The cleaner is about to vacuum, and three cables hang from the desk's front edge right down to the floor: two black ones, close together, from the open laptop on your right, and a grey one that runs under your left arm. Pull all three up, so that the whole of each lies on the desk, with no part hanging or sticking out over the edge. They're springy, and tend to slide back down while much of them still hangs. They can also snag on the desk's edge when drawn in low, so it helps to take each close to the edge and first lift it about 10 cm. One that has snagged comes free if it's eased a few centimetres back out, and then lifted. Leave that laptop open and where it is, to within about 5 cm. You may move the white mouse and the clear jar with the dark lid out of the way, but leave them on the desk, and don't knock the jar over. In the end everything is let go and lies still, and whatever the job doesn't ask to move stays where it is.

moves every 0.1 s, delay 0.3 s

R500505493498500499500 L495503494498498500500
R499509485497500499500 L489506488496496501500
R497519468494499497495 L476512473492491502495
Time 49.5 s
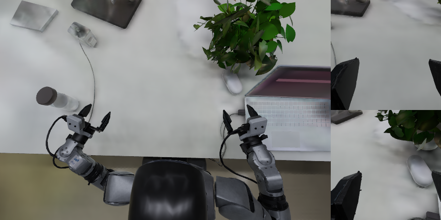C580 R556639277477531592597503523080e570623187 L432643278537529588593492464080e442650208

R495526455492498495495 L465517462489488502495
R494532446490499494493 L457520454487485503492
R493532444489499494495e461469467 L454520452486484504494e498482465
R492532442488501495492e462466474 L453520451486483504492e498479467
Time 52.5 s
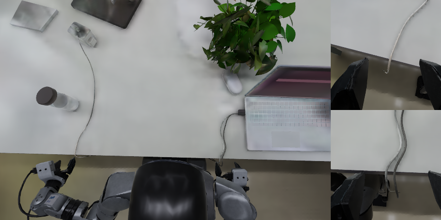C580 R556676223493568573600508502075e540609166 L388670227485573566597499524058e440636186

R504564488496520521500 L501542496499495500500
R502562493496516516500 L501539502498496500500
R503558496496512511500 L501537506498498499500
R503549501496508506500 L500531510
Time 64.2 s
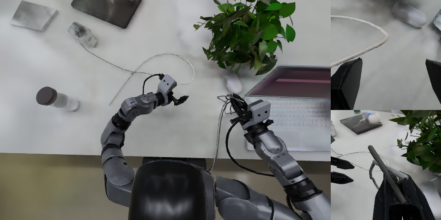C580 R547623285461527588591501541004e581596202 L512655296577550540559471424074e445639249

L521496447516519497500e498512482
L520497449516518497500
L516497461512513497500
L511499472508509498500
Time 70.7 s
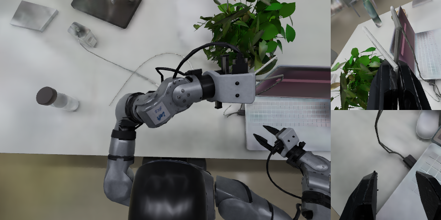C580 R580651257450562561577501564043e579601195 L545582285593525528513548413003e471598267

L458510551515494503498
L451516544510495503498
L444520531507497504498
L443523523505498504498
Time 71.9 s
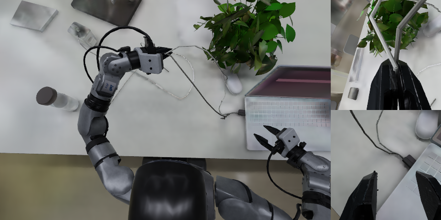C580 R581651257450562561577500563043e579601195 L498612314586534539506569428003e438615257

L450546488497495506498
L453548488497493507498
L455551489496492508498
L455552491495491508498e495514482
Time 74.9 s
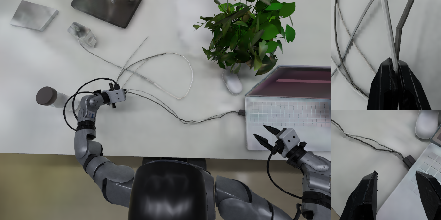C580 R581651257450561561577500563043e579601195 L447676304555570546519543412003e429631239

L501500500500500500510
hold
hold
hold
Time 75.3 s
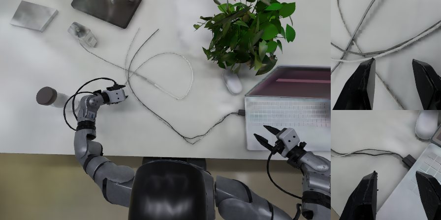C580 R581651257450561561577500563043e579601195 L447676304555570546519543412042e429631239

hold
L498495498
L495490495
L490477490500500499500
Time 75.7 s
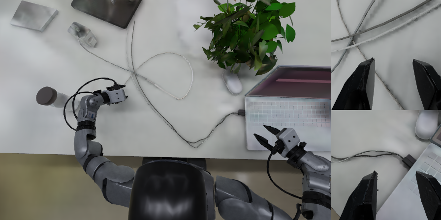C580 R581651257450561561577500563043e579601195 L447676304555570546519543412043e429631239

L487466486500499497500
L487457483499494491500
L489453483499490486500
L492452483500485480500
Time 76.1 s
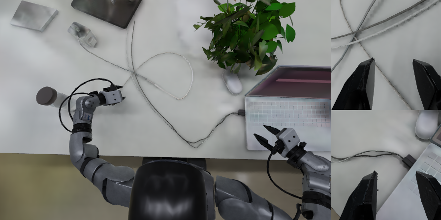C580 R581651257450561561577500563043e579601195 L443672301554571546519543412043e426628235

L494451484500482476500
L498458491502484479500
L500463499504488484500e498486483
L501475505505494491500e499498491
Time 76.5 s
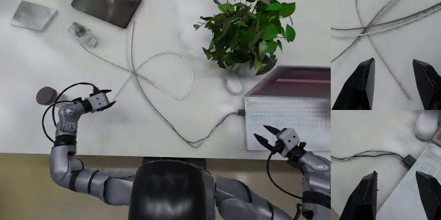C580 R581651257450561561577500563043e579601195 L437659293557565551538534414043e420618225

L498485505504497496500
L498494503
L497498501
L497499501
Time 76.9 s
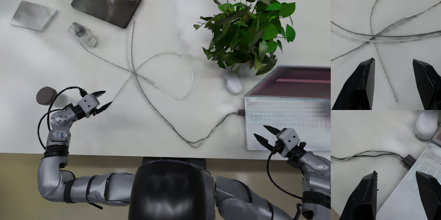C580 R581651257450561561577500563043e579601195 L437649291560554559554527420043e419612219

L497500500
L497500500
hold
hold
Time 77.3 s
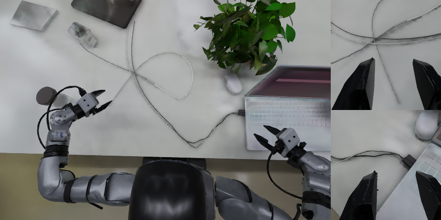C580 R581651257450561561577500563043e579601195 L437648291560553559554528420043e419612219

hold
hold
hold
hold
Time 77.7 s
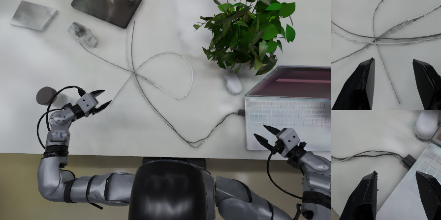C580 R581651257450561561577500563043e579601195 L437648291560553560554528421043e419612219

hold
hold
hold
hold
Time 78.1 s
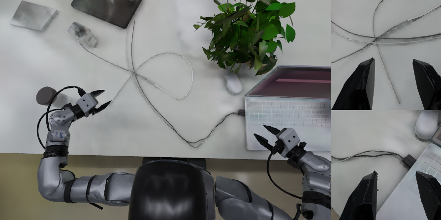C580 R581651257450561561577500563043e579601195 L436648291560553560554528421043e419612219

hold
hold
hold
hold
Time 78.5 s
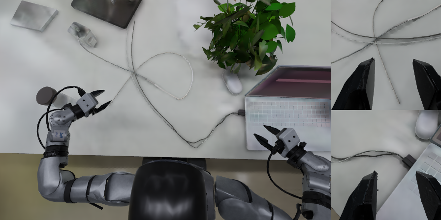C580 R581651257450561561577500563043e579601195 L436648291560553560554528421043e419612219

hold
hold
hold
hold
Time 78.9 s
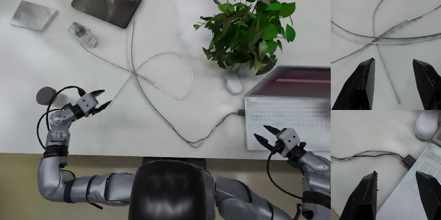C580 R581651257450561561577500563043e579601195 L436648291560553560554528421043e419612219

done
